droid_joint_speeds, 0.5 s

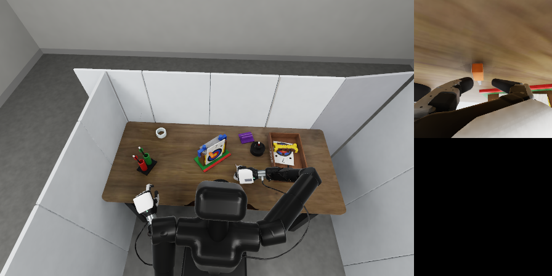R joints -67 -50 120 5 -80 22 -45, 411 -153 28, 65 27 -71, -38 93 1, 28, tips -6 117 183, -5 164 178, -14 122 115, -33 124 111, -52 127 109. L joints 47 0 6 -39 57 8 16, 258 325 129, 85 -13 -51, 51 45 74, 25, tips 9 121 179, 7 164 176, 17 124 115, 36 124 110, 55 128 108. Camera -186 30 1253, 57 1 -82, 1 -100 -1

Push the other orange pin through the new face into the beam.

[0.01, 0.00, -0.01, 0.00, 0.00, 0.00, 0.00, 0.68, 0.000, 0.000, 0.000, 0.000, 0.000, 0.000, 0.000, 0.000, 0.000, 0.000, 0.000, 0.000, 0.000, 0.000, 0.000, 0.00, -0.01, 0.00, -0.01, 0.02, 0.02, -0.03, 0.70, 0.000, 0.000, 0.000, 0.000, 0.000, 0.000, 0.000, 0.000, 0.000, 0.000, 0.000, 0.000, 0.000, 0.000, 0.000]
